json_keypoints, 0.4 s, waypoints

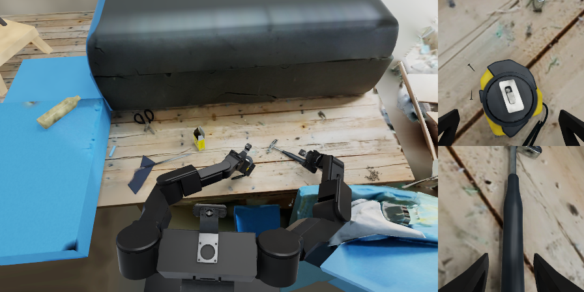R 572 -442 55, 55 37 -75, 81 -45 37, 44. L 535 -130 58, 46 -35 -82, -60 -80 0, 99. Camera -168 -41 1265, 55 3 -83, 5 -100 0
{"right": {"points": [506.5, -487.0, 144.5, 546.6, -428.0, 42.9, 598.2, -457.0, 66.4]}, "left": {"points": [479.8, -88.8, 156.5, 499.4, -178.0, 58.6, 570.7, -82.9, 58.3]}}

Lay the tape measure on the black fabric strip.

{"right": {"points": [506.2, -487.2, 144.2, 546.4, -428.0, 42.7, 598.0, -456.9, 66.3]}, "left": {"points": [502.9, -109.1, 121.7, 521.8, -197.5, 23.0, 592.9, -102.2, 22.8]}}
